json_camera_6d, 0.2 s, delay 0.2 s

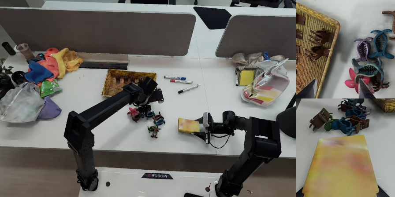R 232 147 920, -93 1 37, 21 -80 56, 60. L -23 13 910, 6 10 99, 22 97 -11, 39. Camera 896, 1 -56 -83
{"right": {"position": [0.232, 0.147, 0.920], "rotation": [-0.306, -0.603, -0.737, 0.215, -0.798, 0.563], "gripper": 0.060}, "left": {"position": [-0.023, 0.013, 0.910], "rotation": [0.973, -0.230, -0.034, 0.225, 0.969, -0.106], "gripper": 0.039}}

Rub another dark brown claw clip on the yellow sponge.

{"right": {"position": [0.232, 0.147, 0.920], "rotation": [-0.306, -0.603, -0.737, 0.215, -0.798, 0.563], "gripper": 0.021}, "left": {"position": [0.000, 0.067, 0.873], "rotation": [0.872, 0.478, -0.103, -0.484, 0.874, -0.044], "gripper": 0.039}}
